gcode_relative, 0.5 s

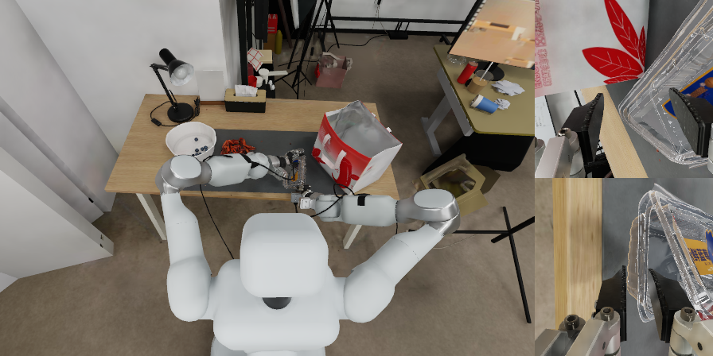R 545 -130 31, 71 24 -66, 68 1 73, 19. L 671 -141 104, 56 -66 -50, -33 38 -86, 50. Camera -148 37 1151, 56 -2 -83, 0 -100 2

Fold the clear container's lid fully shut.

T1 G91 G1 X-27.5 Y-8.3 Z25.6 A0.0 B-0.1 C-0.1 S20.0
T2 G91 G1 X0.9 Y-6.6 Z-36.5 A-0.1 B-0.1 C0.1 S49.8
